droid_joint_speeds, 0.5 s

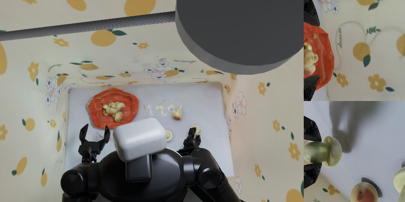R joints 49 -30 27 -128 123 42 53, 212 -312 65, 64 -41 -65, 77 40 50, 42. L joints 73 7 8 -148 9 -4 -5, 269 236 232, 96 -12 -26, -13 -99 -1, 92. Camera 6 -47 1377, 30 -1 -95, -7 -100 -1

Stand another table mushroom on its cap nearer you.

[-0.15, -0.06, 0.01, -0.01, 0.38, -0.59, 0.59, 0.71, 0.00, 0.00, 0.00, 0.00, 0.00, 0.00, 0.00, 0.00]
